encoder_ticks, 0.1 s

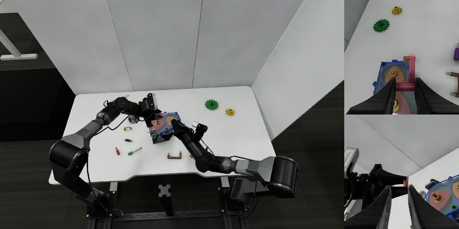R joints 64 76 -29 48 -47 14, 269 -54 274, 87 48 -7, 27 -59 -76, 20. L joints -26 94 -74 -43 45 82, 343 26 231, 24 -67 -70, -97 -17 -17, 23. Camera -154 -43 970, 56 1 -83, -2 -100 -2
2775,2909,1722,2594,1519,2209,20,1757,3121,1206,1559,2564,2985,23

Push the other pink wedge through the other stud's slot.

2774,2912,1721,2588,1521,2211,19,1727,3091,1205,1521,2557,3045,0
